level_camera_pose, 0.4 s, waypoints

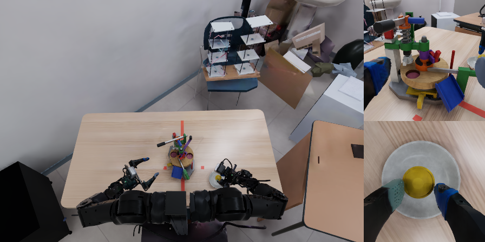R 177 1168 345, -43 86 26, 52 0 85, 34. L -166 1020 362, 83 -6 56, 56 1 -83, 83. Camera 1224, -2 86 52, 100 2 0
R544792336457586526552500585034 L459755340583494556556501417083

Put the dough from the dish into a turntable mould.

R540788345457586527553500585032 L458755340583493556556500417083
